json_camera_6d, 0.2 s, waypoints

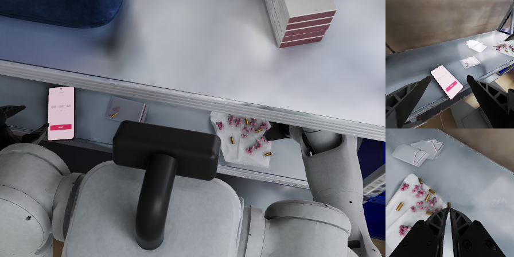R 211 -32 1288, -30 -16 94, 84 -51 18, 6. L -390 -29 1171, 46 -42 78, 82 54 -19, 82. Camera 1232, 0 -34 -94
{"right": {"position": [0.211, -0.032, 1.288], "rotation": [-0.449, -0.844, -0.293, 0.840, -0.511, 0.184], "gripper": 0.006}, "left": {"position": [-0.390, -0.029, 1.171], "rotation": [0.336, -0.729, -0.597, 0.820, 0.538, -0.195], "gripper": 0.082}}

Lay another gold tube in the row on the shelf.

{"right": {"position": [0.211, -0.029, 1.288], "rotation": [-0.446, -0.848, -0.286, 0.844, -0.505, 0.181], "gripper": 0.003}, "left": {"position": [-0.390, -0.029, 1.171], "rotation": [0.336, -0.729, -0.597, 0.820, 0.538, -0.195], "gripper": 0.082}}
